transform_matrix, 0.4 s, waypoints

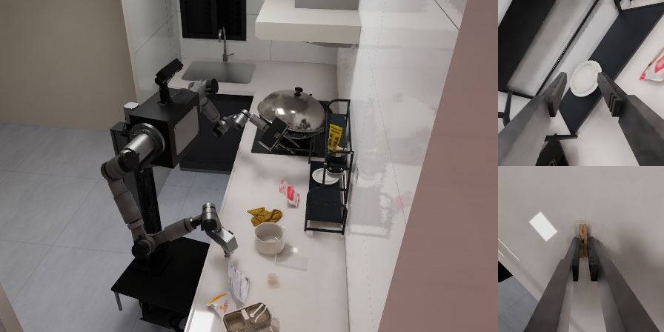R 361 -234 14, 12 23 -97, 89 -45 0, 8. L 493 367 219, 88 -6 -47, -39 -66 -64, 35. Camera 908 -1475 1398, -28 78 -56, 94 34 0
right matrix: 0.434 0.893 0.121 0.361 0.862 -0.450 0.232 -0.234 0.262 0.003 -0.965 0.014; gripper: 0.008
left matrix: 0.271 -0.388 0.881 0.493 -0.748 -0.661 -0.061 0.367 0.606 -0.642 -0.469 0.219; gripper: 0.035

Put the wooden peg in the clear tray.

right matrix: 0.501 0.853 0.143 0.365 0.821 -0.521 0.232 -0.234 0.272 0.001 -0.962 0.082; gripper: 0.000
left matrix: 0.270 -0.387 0.882 0.493 -0.751 -0.658 -0.059 0.369 0.603 -0.646 -0.468 0.216
